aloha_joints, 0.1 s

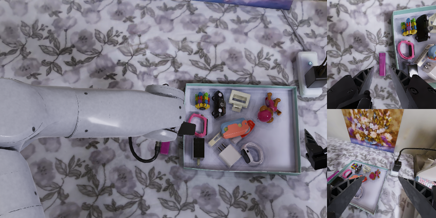R joints 13 26 -45 -132 65 15 -7, 360 -299 205, 80 22 -56, 28 -96 2, 78. L joints -4 -68 38 -98 -159 13 50, 378 44 65, 13 -2 -99, -13 -99 0, 35. Camera 97 40 1091, 32 1 -95, 3 -100 0
[-0.065, -1.189, 0.655, -1.708, -2.767, 0.230, 0.870, 0.45, 0.230, 0.450, -0.780, -2.308, 1.142, 0.253, -0.119, 1.00]

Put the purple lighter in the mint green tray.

[-0.044, -1.196, 0.658, -1.692, -2.749, 0.227, 0.861, 0.43, 0.230, 0.450, -0.780, -2.308, 1.142, 0.253, -0.119, 1.00]
